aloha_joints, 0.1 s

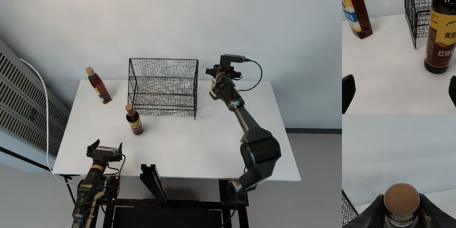R joints 18 93 -80 -53 33 60, 490 -239 292, 86 -17 -48, -18 -98 2, 34. L joints -4 0 2 -6 24 8, 172 280 129, 92 -7 -40, -12 -99 -9, 100. Camera -139 -31 982, 48 3 -87, 2 -100 -2
[-0.075, 0.008, 0.031, -0.106, 0.411, 0.141, 1.00, 0.306, 1.620, -1.390, -0.927, 0.575, 1.056, 0.34]

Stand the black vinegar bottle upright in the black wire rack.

[-0.075, 0.008, 0.031, -0.106, 0.411, 0.141, 1.00, 0.352, 1.469, -1.426, -0.761, 0.601, 0.837, 0.18]
